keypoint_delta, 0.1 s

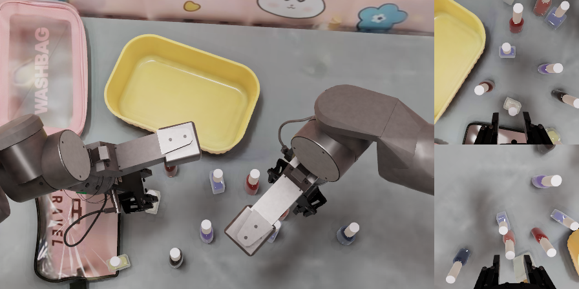R 108 861 184, -8 99 -6, -70 -1 72, 35. L -106 863 202, 34 94 9, 25 1 -97, 34. Camera 966, 0 95 30, 100 0 0

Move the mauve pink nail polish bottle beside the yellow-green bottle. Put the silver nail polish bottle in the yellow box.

R500523500498499502504500495 L501526498499501502501501494
